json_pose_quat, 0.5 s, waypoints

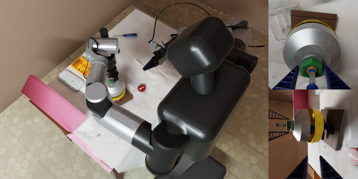R 364 -182 153, 41 85 -33, 1 -37 -93, 22. L 444 5 185, 1 1 -100, 98 -21 1, 47. Camera -42 415 1153, 32 -39 -86, -78 -62 -1
{"right": {"position": [0.364, -0.182, 0.153], "rotation": [0.551, -0.807, 0.116, -0.177], "gripper": 0.022}, "left": {"position": [0.444, 0.005, 0.185], "rotation": [0.001, 0.778, 0.628, 0.006], "gripper": 0.047}}

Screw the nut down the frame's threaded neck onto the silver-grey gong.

{"left": {"position": [0.444, 0.004, 0.186], "rotation": [0.002, 0.778, 0.628, 0.003], "gripper": 0.000}}
